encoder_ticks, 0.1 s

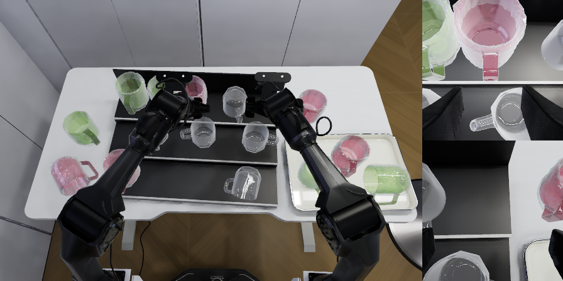R joints 26 108 -102 -18 62 33, 459 -156 187, 54 -9 -84, -8 -99 6, 99. L joints -30 106 -107 13 62 -31, 448 86 208, 57 -6 -82, -5 -100 4, 51. Camera -7 -7 881, 46 3 -89, 2 -100 -2
2340,3279,887,1838,2748,2423,99,1706,3259,826,2194,2755,1694,51

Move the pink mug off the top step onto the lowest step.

2263,3301,851,1894,2760,2333,100,1691,3268,822,2225,2760,1681,50
